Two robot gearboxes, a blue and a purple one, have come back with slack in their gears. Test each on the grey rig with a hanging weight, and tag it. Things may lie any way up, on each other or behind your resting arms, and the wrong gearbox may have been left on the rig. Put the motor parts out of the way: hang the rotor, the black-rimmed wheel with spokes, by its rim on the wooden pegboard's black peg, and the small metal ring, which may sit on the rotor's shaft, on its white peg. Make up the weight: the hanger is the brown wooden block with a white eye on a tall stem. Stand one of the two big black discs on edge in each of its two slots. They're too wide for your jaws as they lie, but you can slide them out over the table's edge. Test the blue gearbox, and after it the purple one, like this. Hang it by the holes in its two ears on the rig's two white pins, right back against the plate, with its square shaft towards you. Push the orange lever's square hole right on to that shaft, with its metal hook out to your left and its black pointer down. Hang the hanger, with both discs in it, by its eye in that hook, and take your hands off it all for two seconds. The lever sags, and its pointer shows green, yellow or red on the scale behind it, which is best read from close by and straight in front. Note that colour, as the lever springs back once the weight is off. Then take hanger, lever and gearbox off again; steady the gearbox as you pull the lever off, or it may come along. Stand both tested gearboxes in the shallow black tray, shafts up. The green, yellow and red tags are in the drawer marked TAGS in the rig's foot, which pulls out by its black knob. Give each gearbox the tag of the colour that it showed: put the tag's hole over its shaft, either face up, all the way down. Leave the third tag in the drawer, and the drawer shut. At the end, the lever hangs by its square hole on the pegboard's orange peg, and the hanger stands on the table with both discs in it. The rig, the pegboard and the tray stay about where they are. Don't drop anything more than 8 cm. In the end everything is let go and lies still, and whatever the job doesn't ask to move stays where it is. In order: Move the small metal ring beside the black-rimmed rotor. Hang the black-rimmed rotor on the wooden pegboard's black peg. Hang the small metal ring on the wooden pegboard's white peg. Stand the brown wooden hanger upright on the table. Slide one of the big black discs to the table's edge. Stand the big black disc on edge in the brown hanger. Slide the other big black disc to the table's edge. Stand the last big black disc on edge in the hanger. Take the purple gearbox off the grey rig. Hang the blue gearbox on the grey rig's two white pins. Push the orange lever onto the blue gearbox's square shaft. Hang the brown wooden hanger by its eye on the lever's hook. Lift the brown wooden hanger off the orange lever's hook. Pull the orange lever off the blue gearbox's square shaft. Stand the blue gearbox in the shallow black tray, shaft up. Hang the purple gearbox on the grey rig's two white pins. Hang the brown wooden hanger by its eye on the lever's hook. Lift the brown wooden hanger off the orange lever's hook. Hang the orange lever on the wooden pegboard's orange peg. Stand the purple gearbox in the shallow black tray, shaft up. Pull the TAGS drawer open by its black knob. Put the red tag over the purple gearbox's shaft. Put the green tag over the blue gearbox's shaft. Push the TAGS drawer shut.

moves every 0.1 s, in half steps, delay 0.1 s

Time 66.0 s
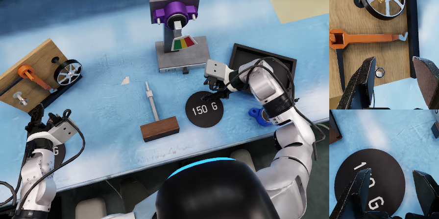C573 R529667318438578495517519597050e573628276 L417645297476542587530589465042e433615214

R513500505 L536508503495472462500
R508494510 L536508503495472462500
R507492512 L539512502493470461500
R507492512e509484504 L541514500493470461500
R506494510e510484502 L548518500493472463500
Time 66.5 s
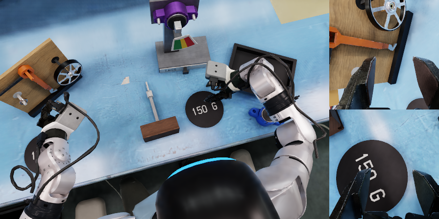C573 R531668318440580492516521596050e573627277 L425645300471551581561575475042e434622222

L549522500493472463500
L555522502493472463500
L555526504495476464500
L538518497493480478500
L545518501493480480500e495482544
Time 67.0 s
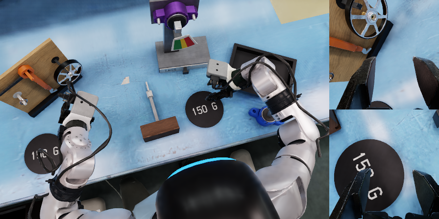C573 R531668319440580493517521596050e574625277 L437649302471560575583555488042e439632236

L568520509491478471500e510494558
L569520505491484469500
L577524505492486467500
L576524511495484472500e519506532
L578526516497484472500e515500529
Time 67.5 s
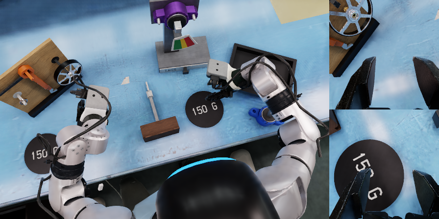C573 R531668319440580493517521596050e574625278 L447652305471567569591541499042e443633245

L579528514496484474500
L583530515497484472500
L584528518499484473500
Re506490501 L582524519498482475500e541514531
Re506490501 L577522522500482477500e538506530
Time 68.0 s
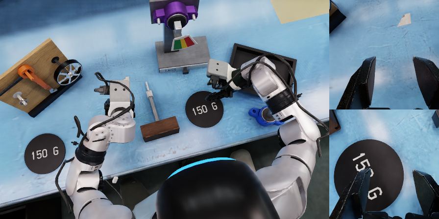C573 R531668319440580494517520596050e574625278 L464658308476574563597522511042e450636252

L573520521499482479500
L555516512500488484500
L545510511501490488500
L545508511503492488500
L544506513503494488500
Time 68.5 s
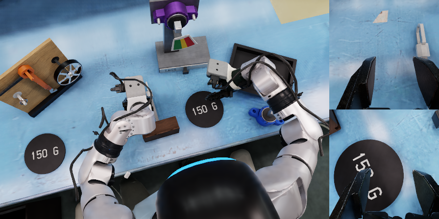C573 R531668319440580494517520596050e574624278 L476662311479578559597509523042e456637256

L536504513504494491500
L532502510504496493500
L530500510503498495500
L529498509503500495500
L529496509503500495500
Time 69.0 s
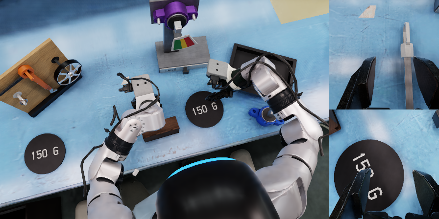C573 R531668319440580493517521596050e574624278 L481665313479579557596504528042e461639257

L529496507504500493500
L529496507504500493500
L521494505
L517494504
L515492504
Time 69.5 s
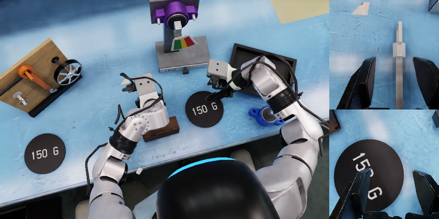C573 R531668319440580494517521596050e574624278 L484665313481580557595501531042e463639258

L514492503
L515492504
L515492504
L512492503
L508494502
L506496501
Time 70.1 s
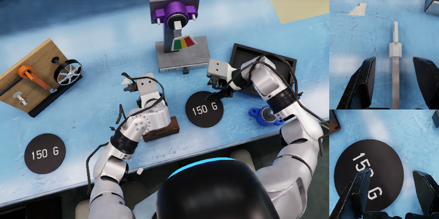C573 R531668319440580494517521596050e574624278 L485665314482580558596500530042e463639258

hold
hold
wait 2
L500516508
L500532516500502500500
L495542519
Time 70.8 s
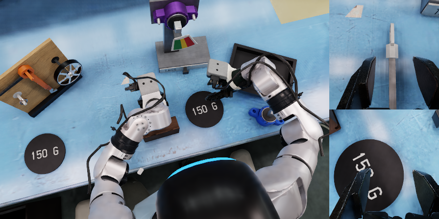C573 R531668319440580494517521596050e574624278 L486666315483579559596499529042e464639258

L491542518
L492534514
L493528513
L494520509
L495516505
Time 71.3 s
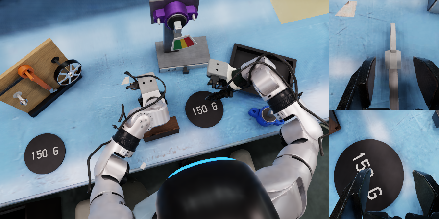C573 R531668319440580494517521596050e574624278 L485673318483579559596500528042e464639259

L495510503
L498506501
L498504500500500500495
L498502500500500500495
L496502499500500500493
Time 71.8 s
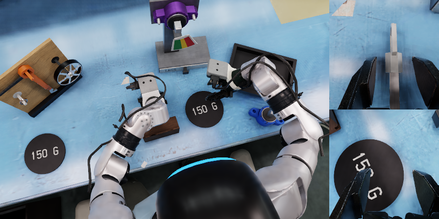C573 R531668319440580494517521596050e574624278 L485674319483579559596500528039e464639259

L496502499500498502493
L498502500498498500493
L496502499500498502493
L498502500498500500493
L498502500500500500493
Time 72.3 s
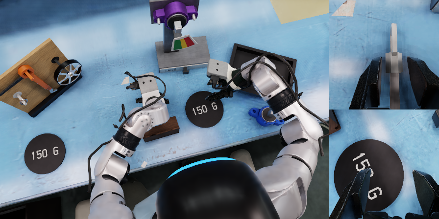C573 R531668319440580494517521596050e574624278 L485674319483579559596500528027e464639259

L500502500500500500493
L500500500500500500493
L500500500500500500493
L500500500500500500493
L500500500500500500495
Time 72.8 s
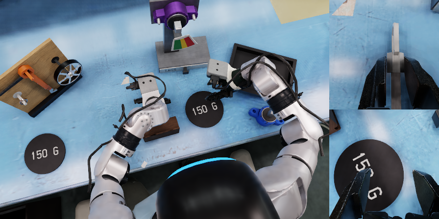C573 R531668319440580494517521596050e574624278 L485674319483579559596500528018e464639259

L500500500500500500495
L493474494515500504506
L487448488530500510500
L485426486543502511500
L487416488546504512500
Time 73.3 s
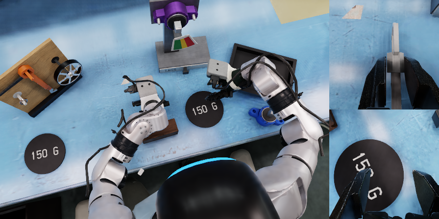C573 R531668319440580494517521596050e574624278 L483670317480573566596500528018e462640255

L486414490548502512500
L488414489548502512500
L487416486548502512500e485512461
L485416486548502512500e486510459
L483414485548502512500
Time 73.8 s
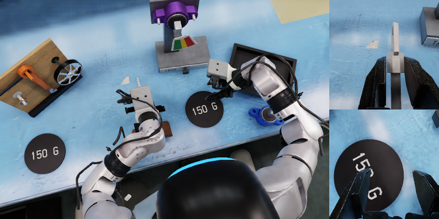C573 R531668319440580494517521596050e574624278 L479655314476545586596500527018e456642247

L481412487550502513500
L486414484549502511500
L486416482549502511500
L493442488533502507500
L498468493516502502500
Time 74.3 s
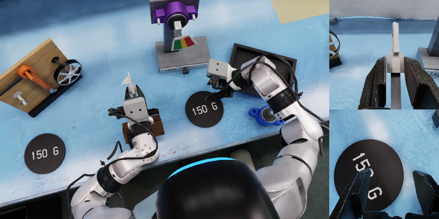C573 R531668319440580494517521596050e574624278 L475639311474512596597501526018e452642241

L501488496
L500494498e506506493
L499496498e506506493
L496494499
L498494500
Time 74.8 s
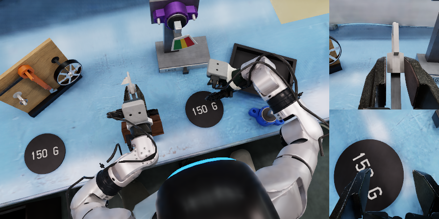C573 R531668319440580494517521596050e574624278 L475637310475508596597500525018e451642239

hold
hold
hold
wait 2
L498500508515500504508
L496500515529498507500
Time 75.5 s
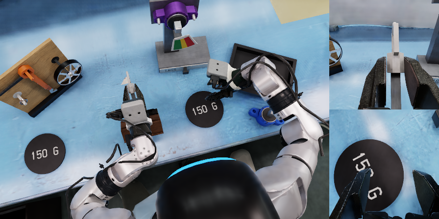C573 R531668319440580494517521596050e574624278 L475636310475506597597500525018e452642239

L495502521539498510500
L496502522541500510500
L497500520541500510500
L497502520541500510500
L498508516539500510500
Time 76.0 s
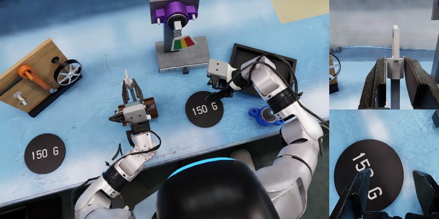C573 R531668319440580494517521596050e574624278 L473637315474478594596500527018e454644238

L498514514539502510500
L500522506532502510500
L500526502527502509500
L499520487515500506500
L502516478
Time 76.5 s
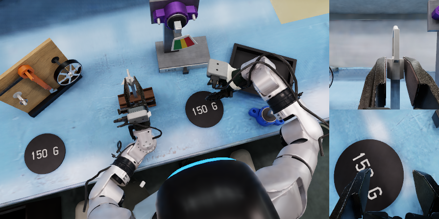C573 R531668319440580494517521596050e574624278 L474639317477453585597499526018e461646243

L503514482
L502512484
L502512484
L503512482
L503512482
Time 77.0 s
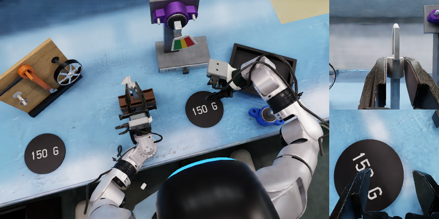C573 R531668319440580494517521596050e574624278 L475640313477451584597499525018e461646242

L503512482
L503512482
L502514486
L501514490
L499514496
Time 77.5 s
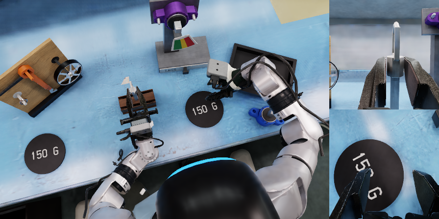C573 R531668319440580494517521596050e574624278 L475640310477451584597499525018e461647239

L499514498
L499514498494498500500
L499514498494498500500
L499514498
L498512500
L496510499
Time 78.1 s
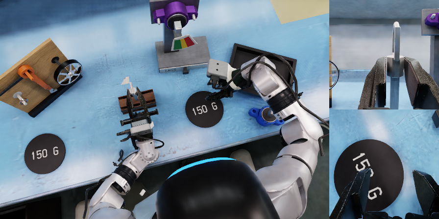C573 R531668319440580494517521596050e574624278 L476640310477451584597499525018e461647238

L496510499
L496510499
L498508500
L498508500
L496510499
L496510499
L496508501
L496508501
L496510501
L496500499492498498490
L497492497486498497490
L497492495481498493490
L499496496481498493490
L502500499489500495490
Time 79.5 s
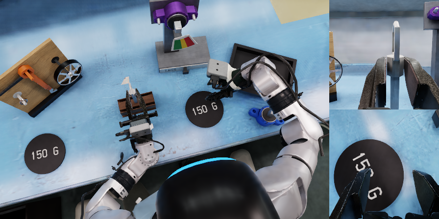C573 R531668319440580494517521596050e574624278 L475640309475459588596500527018e459647236

L504504501
L504502501
hold
hold
hold
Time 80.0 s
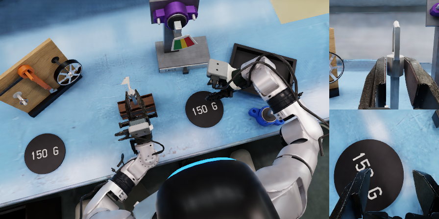C573 R531668319440580494517521596050e574624278 L475640309474462589596499528018e458647234

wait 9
L501502502500500500527
L501502502500500500527
L504492501504502499519
L504484501507502498500
L503486503505502497500
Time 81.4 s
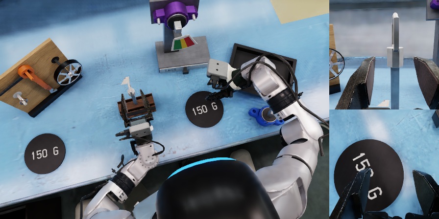C573 R531668319440580494517521596050e574624278 L475643308474464590596501528044e458647234

L501488502
L500492500
R500516498 L504494483
R500532494 L508494467
R500540494 L513492456
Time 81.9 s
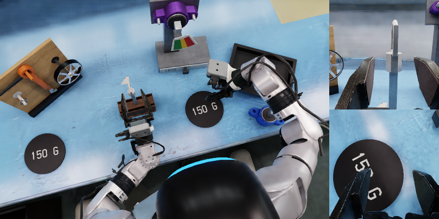C573 R531669319440580494517520596050e574624278 L475641307474464589596498527044e458647233

R499538496 L514490452
R500530498 L512492468
R502524499 L508494484
R500516492 L505500495
R498510483 L505502497
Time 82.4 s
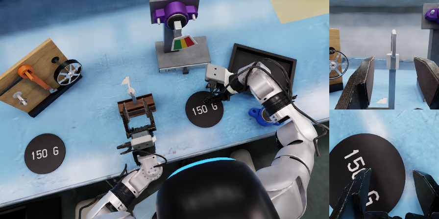C573 R531675318440580494517520596050e573627277 L477639301474463589596498527044e458647228

R494506466 L503504497
R494502453 L503504497
R488502441 L502504499
R485502436
R485502436
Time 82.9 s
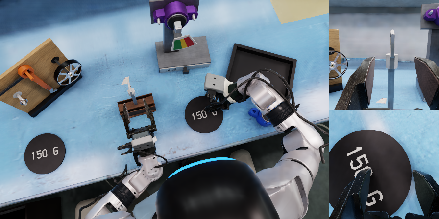C573 R530676311441580495517519597050e577628272 L477639300475463589596498527044e458647228

R487502437
R487502437
R488502435
R491502454
R492502459
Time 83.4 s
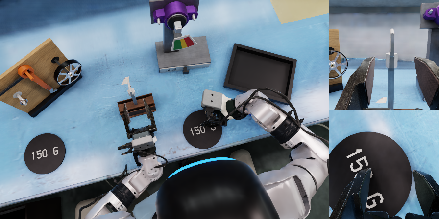C573 R528676299440580495517519597050e581629265 L477640300475463589596499527044e458647228

R493502461
R494502457
R495502470
R496502474
R498504475
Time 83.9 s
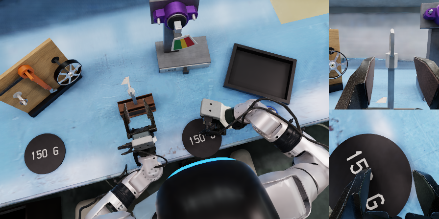C573 R527675293440580495517519597050e582629261 L477640300475463589596499527044e458647228

R497504470
R497504472
R497504472
R497504472
R496504476
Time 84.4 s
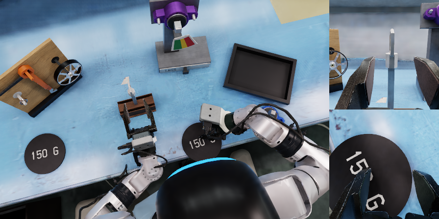C573 R526675290440580496517518597050e583629259 L477640300475463589596499527044e458647228

R497504481
R498504485
R498504485
R497504487
R497504487
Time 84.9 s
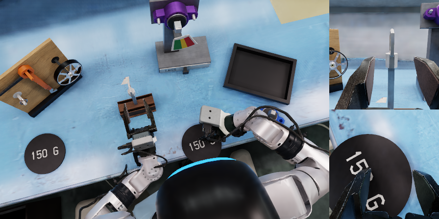C573 R526675288440580496517518597050e583629258 L477640300475463589596499527044e458647228

R499504489
R500504492
R500502494
R500502494
R501502496
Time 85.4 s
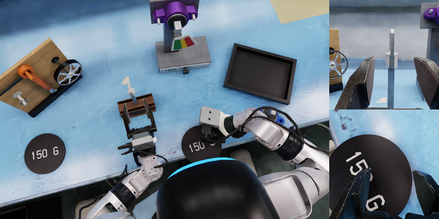C573 R526676287440580495517519597050e583630258 L477640300475463589596499527044e457646227

hold
hold
R502496500 L480510480491498504506
R501488502 L461522459480496505506
R502482507 L449524448474494504500
R501484511 L465512468484494498500
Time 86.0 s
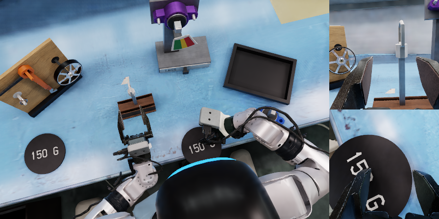C573 R526675286440580492517522596050e583629258 L473643295475469592596506528049e454644223

R502468515508500500500 L462512470486494498500
R503450513510500501500 L455520459481494501500
R502436515512498501500 L445526449475492502500
R500452515510500502500 L463514468484494498500
R505468512518498503488 L463514468484494498500
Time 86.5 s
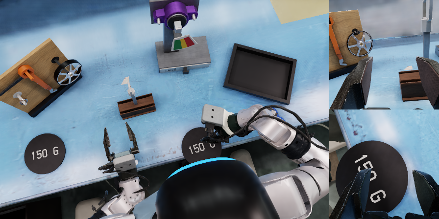C573 R526668287440580493516520597050e585627259 L464648286472484595594514530050e447637213

R508478510526496503488 L453520459479494501500
R507476514534492505493 L444526446475492502500
R503478519530494504500 L461516465486494498500e491468471
R503478519532494504500 L459516469484490498500e494470476
R506478518536494505500 L447522464480488499500
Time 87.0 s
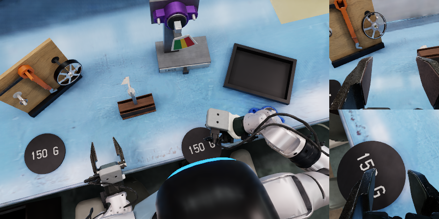C573 R528664286438578501513509599038e587624253 L455653277468498595593521531050e443628207

R508478517538492506500 L443526458475486500500
R508472518544490505500e517468457 L437526463475480492500
R510468519550488505500e517464451 L430528467472472489500
R509466515554486508500 L429524478473466483500
R507464514558486509500 L433522487476462481500
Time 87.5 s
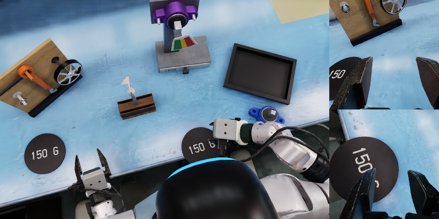C573 R530662285435574515507487599038e590619243 L442658269457517589589525538050e439620204

R508466510558486509500 L439520495478460480500
R511470507556484506500 L444518500480460480500
R512474501554484506500 L450514504483460479500
R514478493552484505500 L451514506485460478500
R514484485550484507500 L454512509485458478500
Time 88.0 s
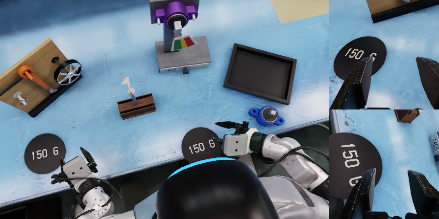C573 R533657285429561535501452588038e589616229 L430662269438536570578519559050e437618208

R513488481550484507500 L456510511487458478500
R515492475548484506500 L458510512487460478500
R517496467548484506500 L456510511487458478500
R518500461546484506500 L454510511487458478500e498520532
R518504455544482505500 L454510511485458478500e499520535
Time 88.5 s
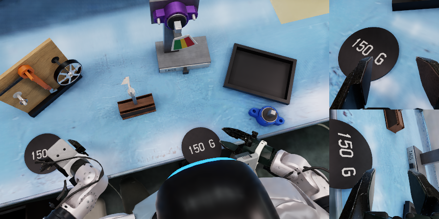C573 R537655282423542548498423564038e584618219 L422663274428552546560514578050e434621216

R519508451542482505500 L454508511487458478500
R520510447542484505500 L451504512487458478500
R523514444542484505500 L452506510487456478500
R524516440540482504500 L454506511487456478500
R526520439537482501500 L454508509489456477500
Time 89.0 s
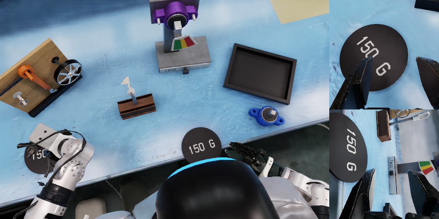C573 R541656273416519551498405531038e577626215 L414665278428567519537514592050e434624227

R528522439535484501500e516478500 L455508507489456477500
R524536446537486501500e539470516 L456506509489456477500e513512561
R519546449536486505500 L456506511489456477500e517510570
R509556465523492506500 L467502502493470486500
R502556476510496502500 L475496494495482495500
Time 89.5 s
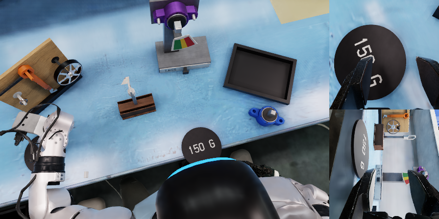C573 R546663263411503545498400502038e579625218 L406667282438578493512518597050e436626240

R501540482 L489494495500494498500
R500534484 L493492502
R499532489 L497492505e503506503
R498532491 L497490505504496499500e503506503
R499524489 L493492502
